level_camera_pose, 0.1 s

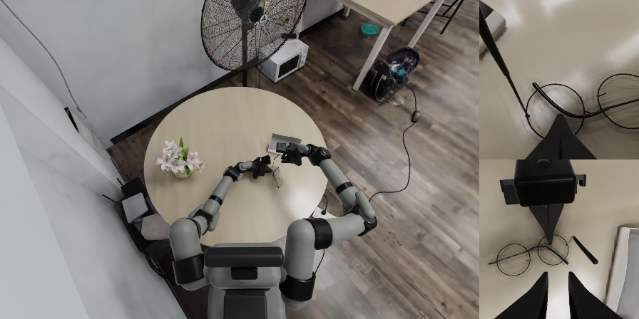R 188 1069 592, -53 84 10, 8 -7 99, 17. L 135 1186 590, 86 51 3, 3 1 -100, 0. Camera 1201, -2 87 49, 100 2 0
R547767398447584510508493599017 L534797397586551503503501400000

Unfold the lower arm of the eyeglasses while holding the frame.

R548771395445583513523500597016 L534797397586552503503499400000
